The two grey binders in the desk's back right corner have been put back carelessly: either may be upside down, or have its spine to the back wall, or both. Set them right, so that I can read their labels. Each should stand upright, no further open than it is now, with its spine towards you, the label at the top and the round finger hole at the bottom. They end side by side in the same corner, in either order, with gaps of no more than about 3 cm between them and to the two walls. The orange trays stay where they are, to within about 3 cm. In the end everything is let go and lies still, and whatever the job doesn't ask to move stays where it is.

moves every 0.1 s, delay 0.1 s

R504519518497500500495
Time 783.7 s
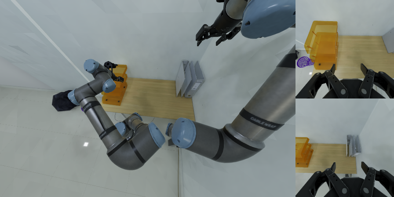C559 R573566368507588548599498490088 L425645383509589545599497487087

R508537536494501501495
R512555553492501501489
R514567565490501502489
R515573570489501502488
R515576573489501502488
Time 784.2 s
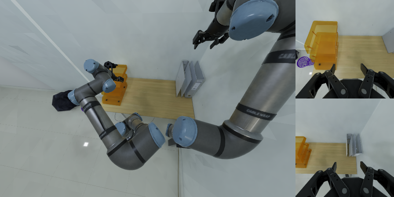C559 R575577379506590543599498489080 L425645383509589545599497487087

R515577574488501502488
R515578574488501502489
R515578574488501502489
R516579575488501502489
R516579575488501502489
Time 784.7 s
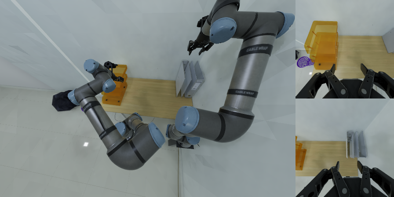C559 R580599401505595531599499489065 L425645383509589545599497487087

R516579575488501502489
R516579575488501502488
R516578575488501502489
R514571569489501502490
R513565563490501502491
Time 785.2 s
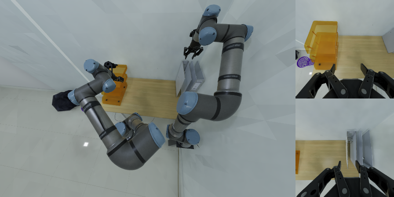C559 R584623423503598519599499488051 L425645383509589545599497487087

R510554551492501502494
R508544542494501501494
R505530528496501501500
R503519518
R502510510
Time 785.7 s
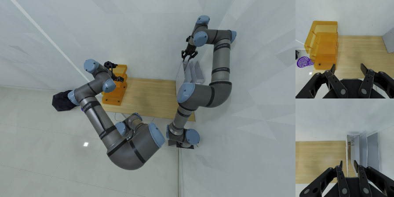C559 R587638438502599511599500487043 L425645383509589545599497487087

R501505505
R500502503
hold
hold
hold
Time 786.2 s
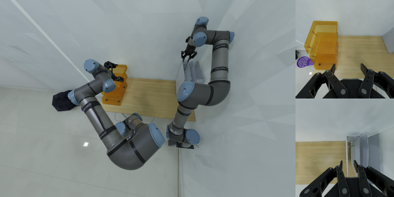C559 R588640440501599510599500486043 L425645383509589545599497487087

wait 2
R501512500500499500500
R503523500
R505534501500498500500
R506540500
R505543501
R504545501
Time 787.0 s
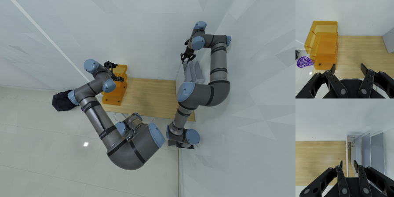C559 R588647440501599510599500488043 L425645383509589545599497487087

R503543501500499500492
R502540501500499500492
R502533501500500500474
R502527501500500500474
R502518500501500500466
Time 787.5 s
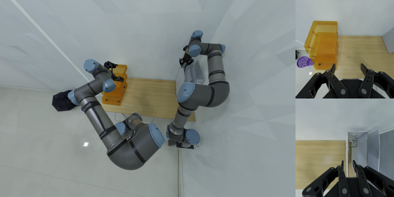C559 R589660441501600510599500489034 L425645383509589545599497487087

R501510500501500500467
R501505499501500500480
R501501499500500500485
hold
hold
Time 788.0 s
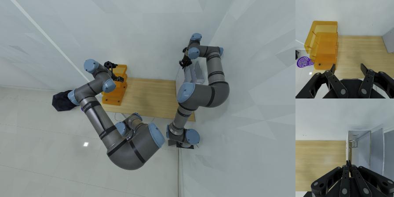C559 R589663441501599510599500489004 L425645383509589545599497487087

hold
hold
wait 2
R499492499
R496483498
R492475497
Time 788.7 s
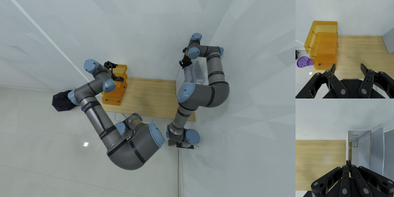C559 R589663441501600510599500488004 L425645383509589545599497487087

R489468496
R480462493
R474456490501498500497
R463461483501491499497
R454467476501484499497
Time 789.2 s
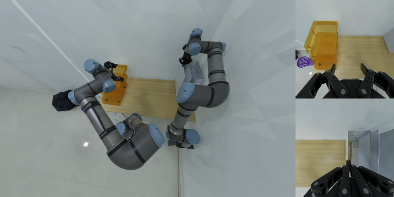C559 R585654439501600509599500489004 L425645383509589545599497487087

R444478468501475498497
R438487463501468498497
R435495460501465498497
R435500459501463498497
R446508466501469499497
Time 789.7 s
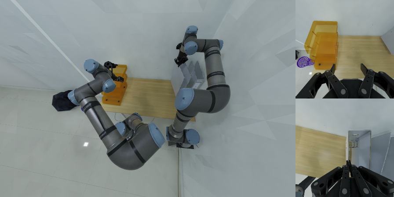C559 R569648430500599510599498514004 L425645383509589545599497487087

R457516473501475499497
R472524482501484499497
R483530489501490500497
R490524494501495500497
R494517497
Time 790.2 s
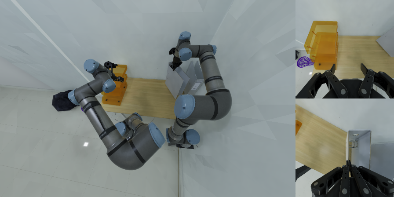C559 R558654423499599510593497537004 L425645383509589545599497487087

R496509498
R497504499
R498501499
hold
hold
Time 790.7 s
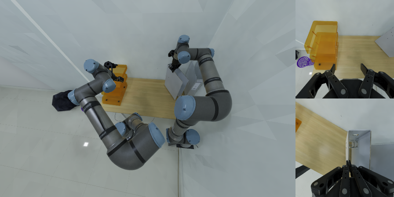C559 R557657422498599511592497538004 L425645383509589545599497487087

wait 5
R499505501499500500497
R498510501498500501497
R497515502
R497519502497500502497
R498519501
R498517501
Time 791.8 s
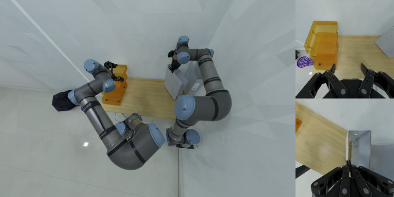C559 R556659422498599510592498539004 L425645383509589545599497487087

R499513501
R500509501
R501506501499500500533
R501504501499500500533
R501504500499500500533
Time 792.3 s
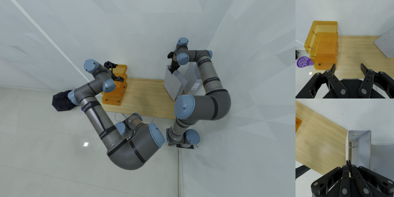C559 R556662422497600509592500539004 L425645383509589545599497487087

R501503500500500500533
R501503500500500500519
R501503500500500500505
R501503500
R501503500
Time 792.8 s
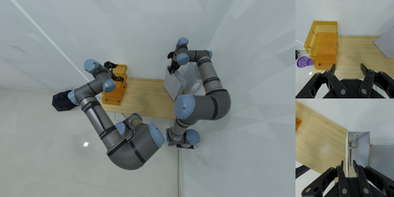C559 R556662423497600509592500539037 L425645383509589545599497487087

R501502500
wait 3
R501484498
R501468497
R501456498499497499500
R501449499499495499500
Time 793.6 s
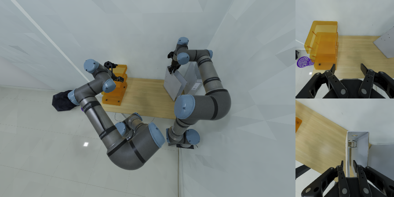C559 R556660422497600509592500539037 L425645383509589545599497487087

R499456505497486498500
R498467511495478498500
R496480518494469497500
R494490522493462496500
R493496526492458494500
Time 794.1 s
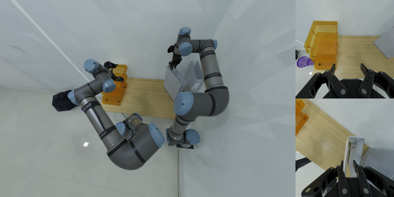C559 R556648424498600505584499554037 L425645383509589545599497487087

R493500528492455493500
R493502529493454492500
R493503529493454492500
R493503529494454492500
R493504530495454491500
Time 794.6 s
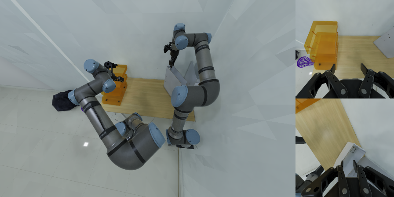C559 R554647432504600498552499585037 L425645383509589545599497487087

R493504530496453491500
R493504530497453490500
R492503531498453490500
R492503531499453490500
R493503529500457491505
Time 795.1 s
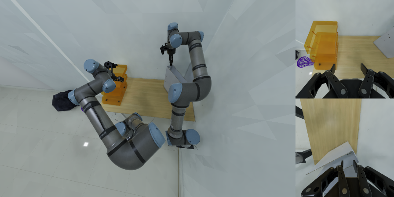C559 R552648441515599499506500600037 L425645383509589545599497487087

R493503527501461492505
R495502522501468493505
R495502518501474494505
R496503512500482496500
R497503508500489497500
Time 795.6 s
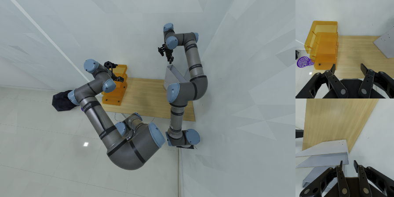C559 R551648449521597507468500595042 L425645383509589545599497487087

R498503504500494499500
R499503502
R499503501
hold
hold
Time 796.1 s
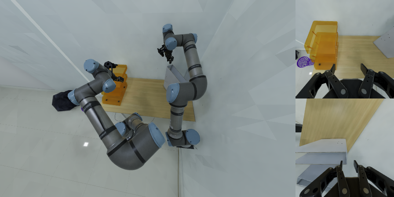C559 R550648450522597509461500592042 L425645383509589545599497487087

hold
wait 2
R502511499
R504523499
R506535499
R509542500
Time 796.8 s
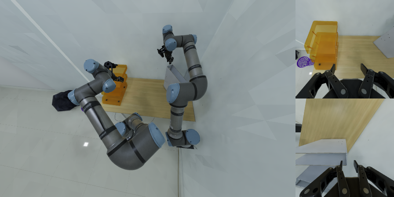C559 R550651450522597509461500592042 L425645383509589545599497487087

R510545501
R511545502
R510540503
R509534503
R507524502500501500460
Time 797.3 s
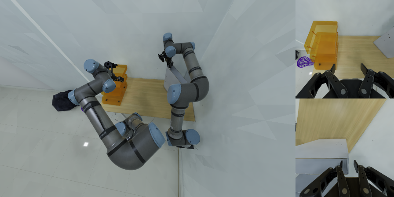C559 R553664450522597509461500592042 L425645383509589545599497487087

R505515501500501500460
R503508501500501500460
R502504500500500500460
R501501500500500500473
R501501500500500500488
